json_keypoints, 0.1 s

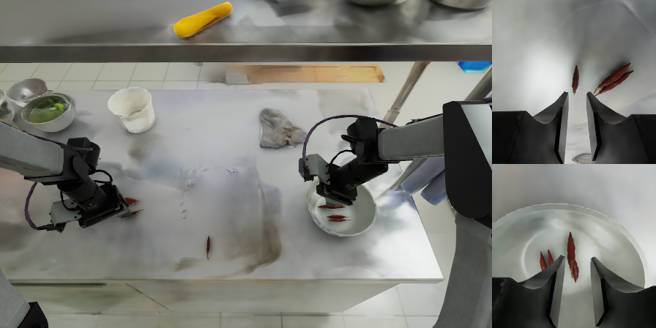R 386 -219 52, 6 46 -89, 100 -5 4, 28. L 323 324 35, 4 1 -100, 85 53 3, 20. Camera 23 -28 700, 58 4 -82, 7 -100 -1
{"right": {"points": [378.6, -274.6, 158.1, 361.7, -218.0, 50.9, 410.0, -220.5, 52.9]}, "left": {"points": [318.7, 323.0, 155.4, 339.9, 334.4, 36.1, 306.2, 313.2, 34.8]}}

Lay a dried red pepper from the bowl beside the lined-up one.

{"right": {"points": [378.2, -274.6, 158.5, 360.1, -218.5, 51.1, 409.3, -221.1, 52.8]}, "left": {"points": [318.7, 323.0, 155.4, 340.2, 334.6, 36.1, 305.8, 312.9, 34.7]}}
